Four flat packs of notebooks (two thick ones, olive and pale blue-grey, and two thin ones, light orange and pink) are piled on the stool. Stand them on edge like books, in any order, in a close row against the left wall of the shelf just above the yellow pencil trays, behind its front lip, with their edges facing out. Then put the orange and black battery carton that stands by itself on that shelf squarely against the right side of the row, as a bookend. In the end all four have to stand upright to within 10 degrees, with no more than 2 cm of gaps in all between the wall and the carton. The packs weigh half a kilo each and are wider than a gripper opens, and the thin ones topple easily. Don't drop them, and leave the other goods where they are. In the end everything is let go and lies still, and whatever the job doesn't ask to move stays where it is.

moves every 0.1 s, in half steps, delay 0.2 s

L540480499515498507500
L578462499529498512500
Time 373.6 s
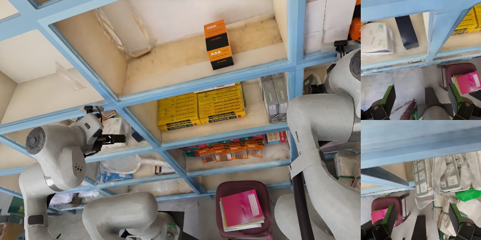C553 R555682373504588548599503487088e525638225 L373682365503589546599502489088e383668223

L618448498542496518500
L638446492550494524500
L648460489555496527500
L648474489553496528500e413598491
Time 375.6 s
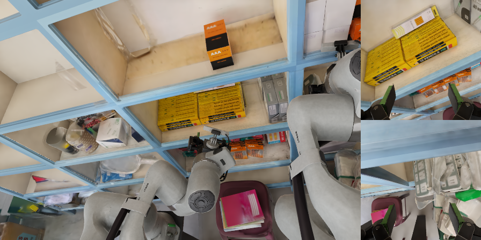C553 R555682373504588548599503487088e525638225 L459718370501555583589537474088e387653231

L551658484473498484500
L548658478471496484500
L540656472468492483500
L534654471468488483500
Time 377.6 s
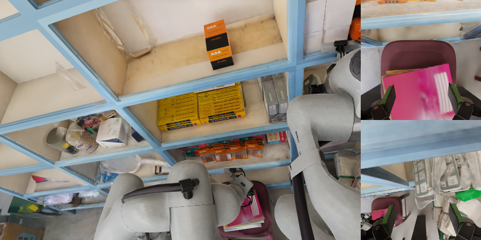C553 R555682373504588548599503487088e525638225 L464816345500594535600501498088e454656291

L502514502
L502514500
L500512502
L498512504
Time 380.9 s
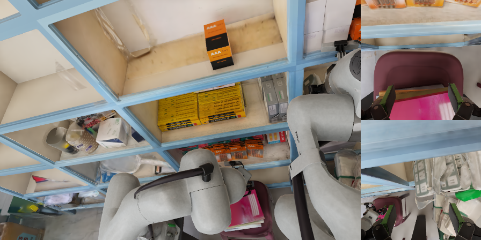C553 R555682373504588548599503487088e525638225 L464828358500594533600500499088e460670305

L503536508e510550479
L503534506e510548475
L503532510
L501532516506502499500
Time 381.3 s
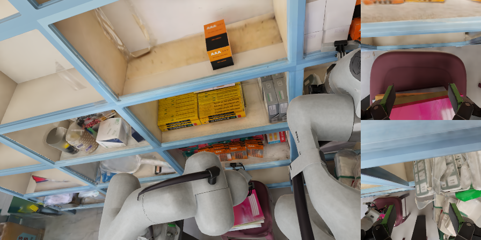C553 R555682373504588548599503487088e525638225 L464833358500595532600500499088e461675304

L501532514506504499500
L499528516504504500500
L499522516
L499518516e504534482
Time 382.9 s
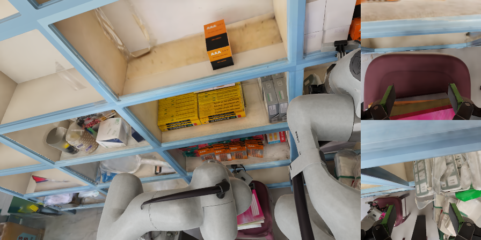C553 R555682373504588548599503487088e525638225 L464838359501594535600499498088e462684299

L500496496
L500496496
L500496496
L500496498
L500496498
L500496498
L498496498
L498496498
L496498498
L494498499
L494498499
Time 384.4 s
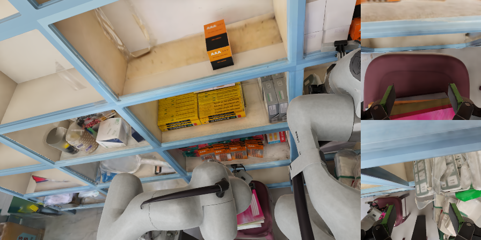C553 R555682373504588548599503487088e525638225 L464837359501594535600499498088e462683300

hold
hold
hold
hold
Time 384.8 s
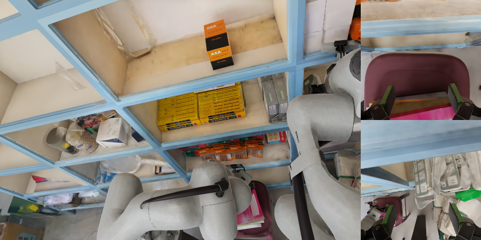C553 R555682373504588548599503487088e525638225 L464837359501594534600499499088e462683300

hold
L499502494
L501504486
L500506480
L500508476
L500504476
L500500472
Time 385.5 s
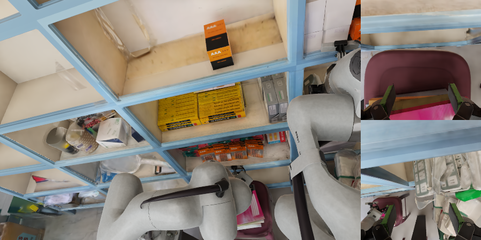C553 R555682373504588548599503487088e525638225 L464838356501594533600500498088e462683299

L499500464
L498498456
L498498452e494508430
L496500448e494508426
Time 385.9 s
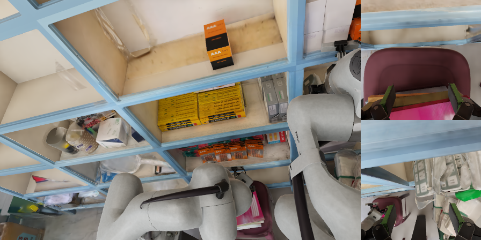C553 R555682373504588548599503487088e525638225 L464838355501594533600500498088e462682298

L496502448
L494502454
L494502458
L493502460
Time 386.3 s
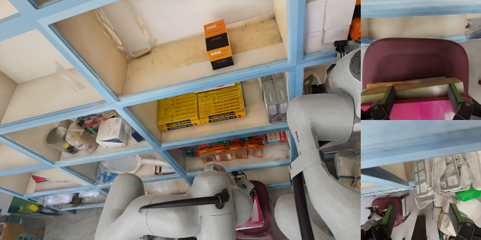C553 R555682373504588548599503487088e525638225 L464838349501594533600499499088e461682292

L492502459
L494502456
L494502452
L496502450e484508433
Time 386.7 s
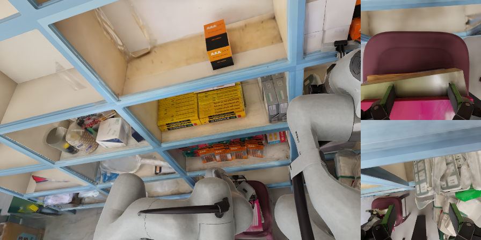C553 R555682373504588548599503487088e525638225 L464838344501594533600500498088e461682287

L496504458e487510441
L497504468
L498474482
L499448488
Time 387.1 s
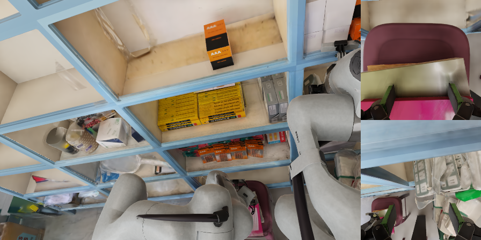C553 R555682373504588548599503487088e525638225 L464837339500594533600500499088e460681283

L500428478510512503500
L503414466519522508500
L504422455527532512500
L507436445531538515500
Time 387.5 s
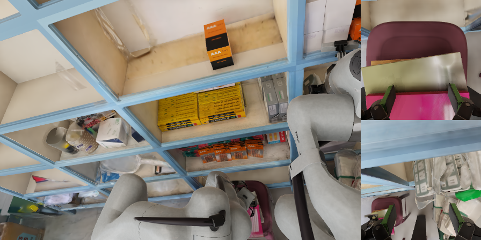C553 R555682373504588548599503487088e525638225 L463833337500594534600501497088e457677278

L509450447536542517500
L512460453535540515500
L517464460537538515500
L519464464535536515500
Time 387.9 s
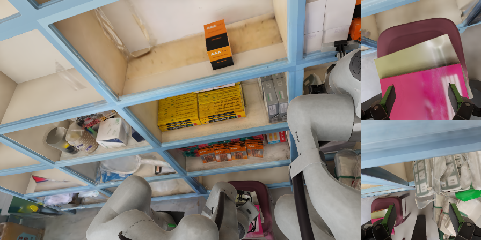C553 R555682373504588548599503487088e525638225 L463825327498589545597513479088e447671260

L523464464536536517500
L531466459534536517500
L538468455532536519500
L540470450532536521500e436498451
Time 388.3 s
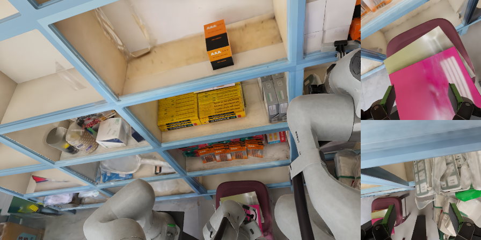C553 R555682373504588548599503487088e525638225 L461821320497580560590528466088e434670244

L542472450532536523500e447500462
L542472450530534525500
L540478450530532525500
L536484447528532528500
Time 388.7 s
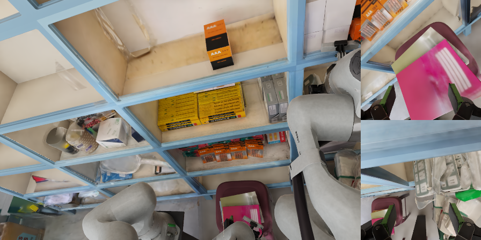C553 R555682373504588548599503487088e525638225 L463816313498569572578546458088e425668237

L532492447529530530500
L532498447529530532500
L532506449529530534500e471558466
L534514453529528534500e471572462
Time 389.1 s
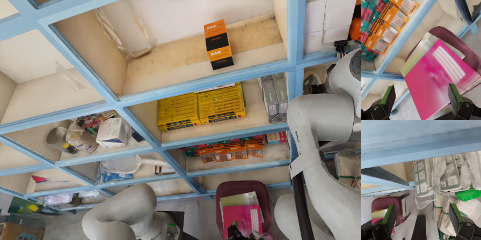C553 R555682373504588548599503487088e525638225 L465812306498558581563564456088e421667235

L537524461529528534500
L533536465531526535500
L531550469531524535500
L532560473531522537500e479636466
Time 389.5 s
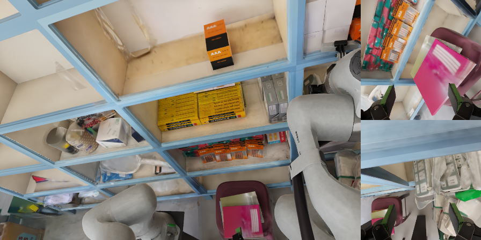C553 R555682373504588548599503487088e525638225 L467809299498547588544580458088e419670233

L534572479529522538500e479650470
L533576485527518536500
L527570490522514526500
L521568492518512521500
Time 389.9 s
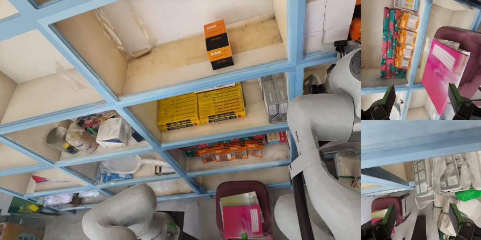C553 R555682373504588548599503487088e525638225 L470813296499533594519593468088e419682230

L516562495512508517500e475606488
L514556495509506515500e473594490
L514550497509506511500
L520546496509508509500
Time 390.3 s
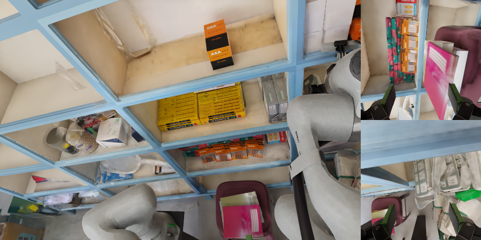C553 R555682373504588548599503487088e525638225 L471818295499527596509596474088e419692229

L520544496509508509500
L518544496509506509500
L516540497506504505500e476572498
L512536497504504502500e476564496
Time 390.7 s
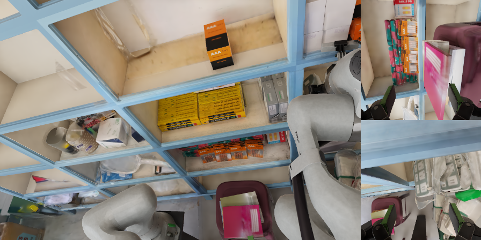C553 R555682373504588548599503487088e525638225 L472821295499523597501597477088e419698229

L512532497
L512526497504504500500
L510524495
L510524495
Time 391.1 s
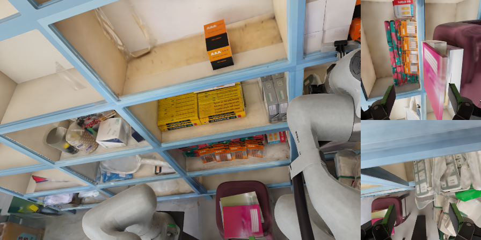C553 R555682373504588548599503487088e525638225 L473823296498522597500598478088e419701230

L508522499504506498500
L503518506504504498500
L499514512
L497508512
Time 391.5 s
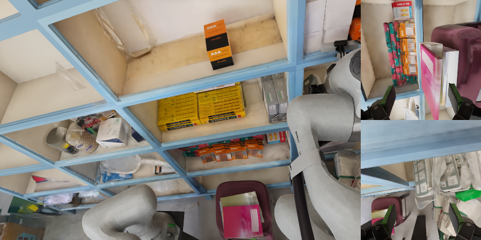C553 R555682373504588548599503487088e525638225 L474824293500522597500597478088e417704229

L499502510
L500498504
L498496500
L498498498
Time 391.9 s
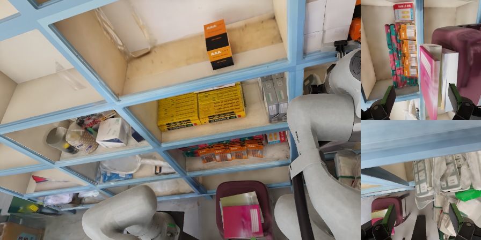C553 R555682373504588548599503487088e525638225 L474826295502520598500598480088e415708229

L494498499
L494498499
L494498499
L494498497
L494498497
L494500497
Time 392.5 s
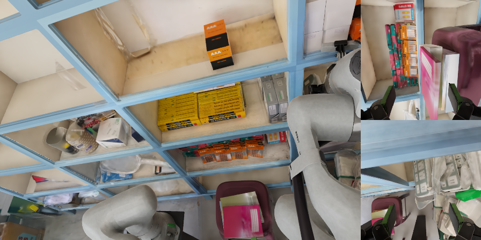C553 R555682373504588548599503487088e525638225 L475826295501520598501598480088e415707229

L492500499
L492500501
L494498503
L496496504
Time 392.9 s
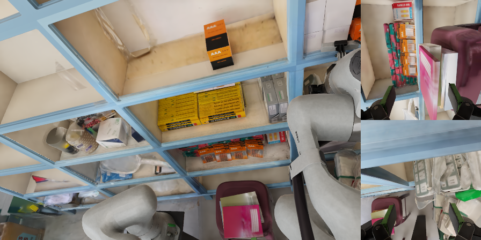C553 R555682373504588548599503487088e525638225 L474826295500522598500598478088e416706229

L498496504
L500496502
hold
hold
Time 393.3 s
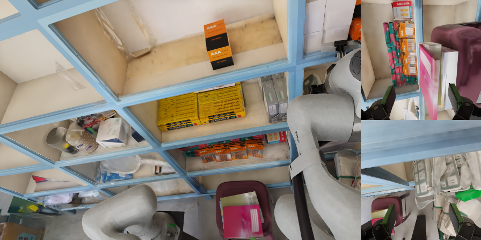C553 R555682373504588548599503487088e525638225 L473826295499521598500598479088e416706229

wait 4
L500504522
L498510544
L496514565
L496516575
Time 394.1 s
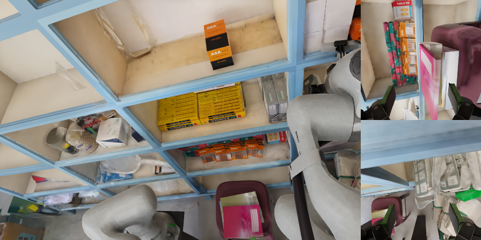C553 R555682373504588548599503487088e525638225 L473826296499522598500598478088e416706229

L501516578
L507518578
L512518569504504496500
L517516559504504496500
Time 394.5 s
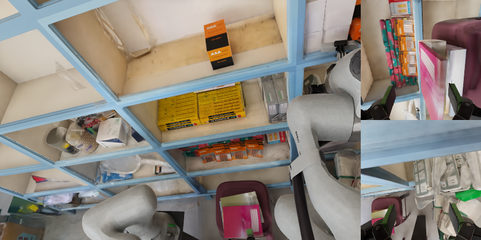C553 R555682373504588548599503487088e525638225 L470827305498522597499597478088e417706229

L520512540504504496500
L520508526504504496500
L521502516504506496460
L521498512504506496460
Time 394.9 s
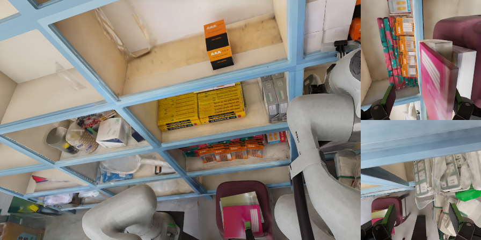C553 R555682373504588548599503487088e525638225 L469828312498522597498598478088e418707230

L521494512504506496460
L519488512504504496460
L517482515506504495460
L517478515506504495460
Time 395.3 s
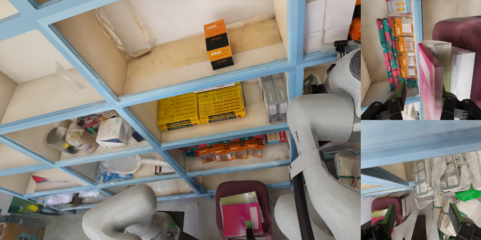C553 R555682373504588548599503487088e525638225 L470829312498523597498597477051e418707230

L515474515506504495468
L515472513506504495485
L515470511506504495489
L515470509506504495489
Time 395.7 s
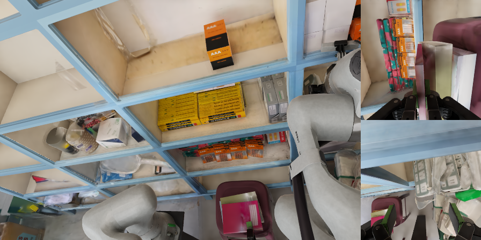C553 R555682373504588548599503487088e525638225 L470828312498523597499597477012e418707230

L513438507506504495489
L512406505505502494490
L505366508507500485490
L495336508506496477490
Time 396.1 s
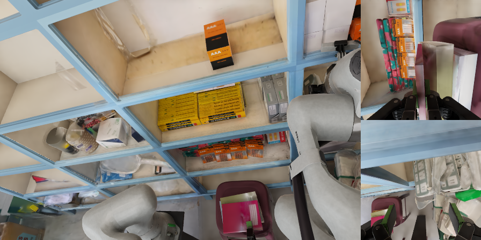C553 R555682373504588548599503487088e525638225 L470826313499524597499597476012e417703229

L481318514505492467490
L481356514504494476490
L471356517504490472490
L468354521503488466490e424400484
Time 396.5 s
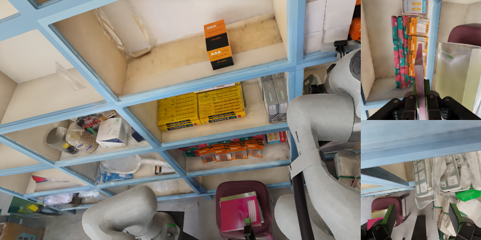C553 R555682373504588548599503487088e525638225 L470807313498523597511597477012e413691226

L468338527505486459490e411396488
L464326525504484457490
L458322522502484456490
L452326520500484456490
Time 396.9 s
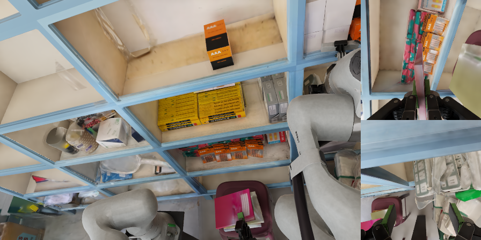C553 R555682373504588548599503487088e525638225 L466791316496522597526594479012e405677225

L447328519500482456490
L446330521500480458490
L445330519501480460490e375398541
L449332518501482462490e368410548
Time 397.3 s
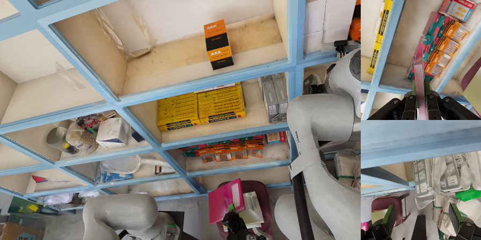C553 R555682373504588548599503487088e525638225 L460764320494523597549586483012e389660227

L451332516503484462490
L451334514503484460490
L455334514505484459490
L459332516505486461490
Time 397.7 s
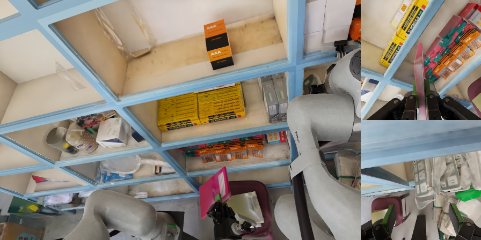C553 R555682373504588548599503487088e525638225 L453744323490525596562577486012e374648234

L463330515507488461490
L467322517511490461490
L487358509511496469490
L491344511515496467490
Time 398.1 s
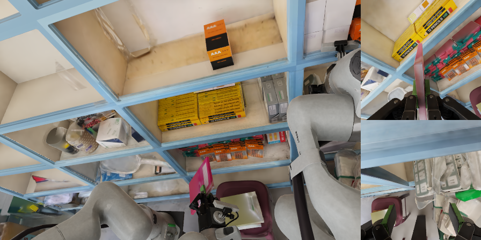C553 R555682373504588548599503487088e525638225 L443725326484529594574567491012e356640243

L489324513517496464490
L495342510518496470490
L487326511517498468490
L479316512517498468490
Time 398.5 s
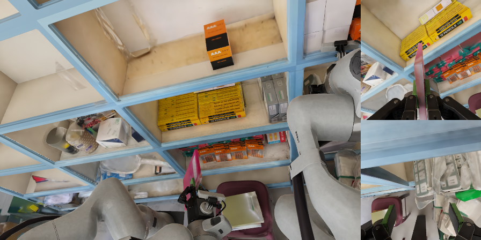C553 R555682373504588548599503487088e525638225 L439712329482531593581558496012e343642250

L483340508516498473490
L474328506514498471490
L464318507513496469490
L470342503514498475490
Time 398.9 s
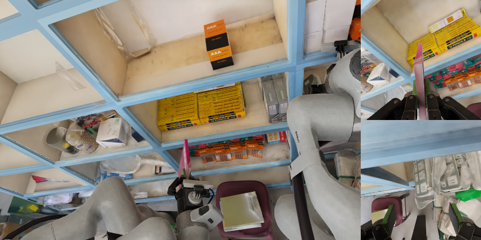C553 R555682373504588548599503487088e525638225 L436697333482531593587550500012e333649251

L464330501514498473490
L473360492512500479490
L465338495514498475490
L473362488512500479490
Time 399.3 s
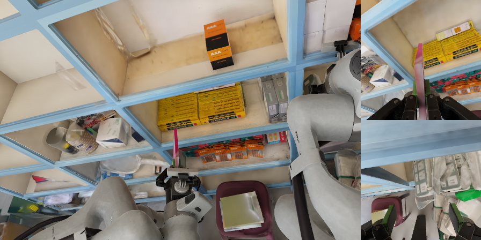C553 R555682373504588548599503487088e525638225 L432684337481531593591542504012e327657252

L463336491512498475490e474558496
L469358487512498481490e478542502
L457334492512496477490
L467362485510498481490
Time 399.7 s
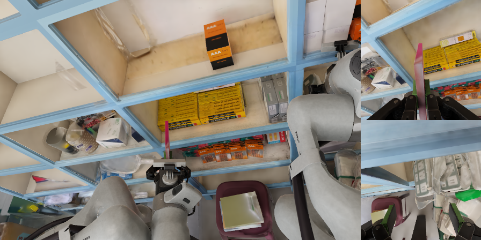C553 R555682373504588548599503487088e525638225 L428673339482531593593536506012e324661252

L455338490510496477490
L461360485512498481490e484532499
L447332491512496477490e488532495
L453356486512496481490
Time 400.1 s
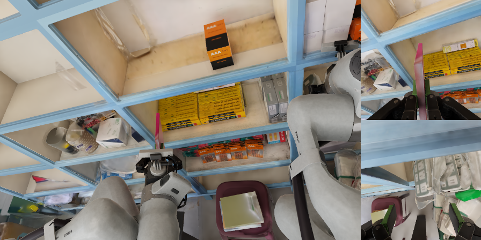C553 R555682373504588548599503487088e525638225 L426663341482532593595531508012e323661253

L445336491512496477490
L451360486512496481490
L439334493512494479490e499526486
L443356489512494481490e497524488
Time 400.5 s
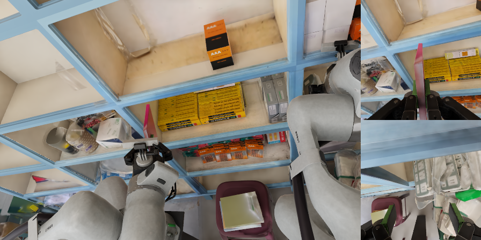C553 R555682373504588548599503487088e525638225 L422652343482533593596525510012e322660255

L433334494512494479490
L443360487510496481490
L433336494510494479490
L441360489511494483490
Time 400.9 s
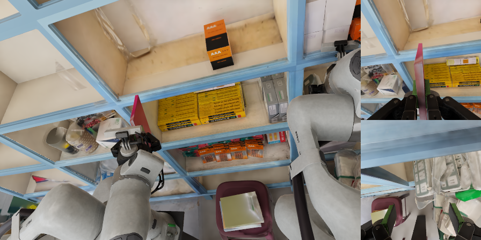C553 R555682373504588548599503487088e525638225 L418639346482533593597519512012e322659255

L429336494512492481490
L439360489513494485490
L429338496513492483490
L441362491511494485490
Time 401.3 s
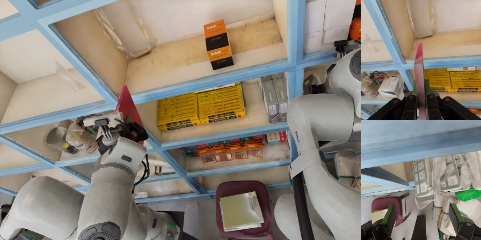C553 R555682373504588548599503487088e525638225 L414630348483534593598515513012e323658255

L431338496510494481490
L443362493509494485490
L453382488509496487490
L465406485509496491490
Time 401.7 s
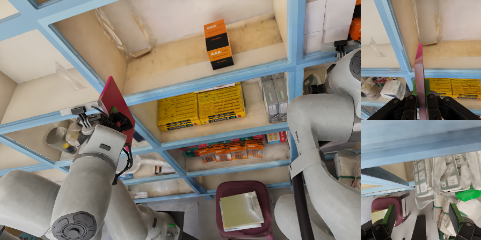C553 R555682373504588548599503487088e525638225 L409619350483534593598510515012e324658254

L468418481509496493490
L468422481509496493490
L466422479511496493490
L468428479509496493490
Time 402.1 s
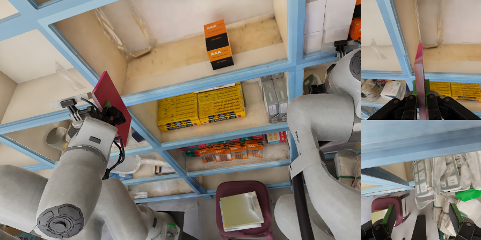C553 R555682373504588548599503487088e525638225 L408615351483534592598509515012e325656254

L476444482507498493490
L487464487503500494490
L495484492
L500498498
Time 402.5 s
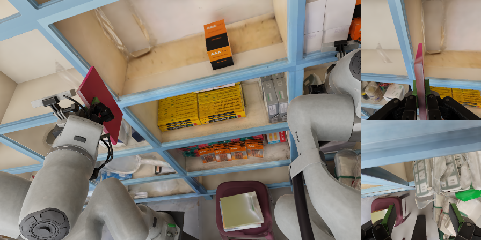C553 R555682373504588548599503487088e525638225 L404607349481531593598506518012e326656253

L502506502
L502508502
L504508502
L504508502
L504508500
L504508500
L504506500
L504506500
